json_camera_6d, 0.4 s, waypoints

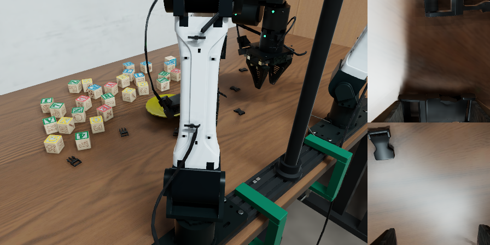R 214 -107 790, 1 83 55, 87 -28 41, 50. L 47 28 744, 0 83 56, 15 -56 82, 42. Camera 456, 0 -83 -56
{"right": {"position": [0.214, -0.107, 0.790], "rotation": [-0.501, -0.478, 0.722, 0.865, -0.283, 0.414], "gripper": 0.050}, "left": {"position": [0.047, 0.028, 0.744], "rotation": [-0.988, -0.090, 0.126, 0.154, -0.557, 0.816], "gripper": 0.042}}

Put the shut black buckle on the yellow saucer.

{"right": {"position": [0.214, -0.107, 0.790], "rotation": [-0.501, -0.479, 0.721, 0.865, -0.284, 0.413], "gripper": 0.050}, "left": {"position": [0.042, -0.003, 0.722], "rotation": [-0.988, -0.091, 0.124, 0.153, -0.535, 0.831], "gripper": 0.036}}
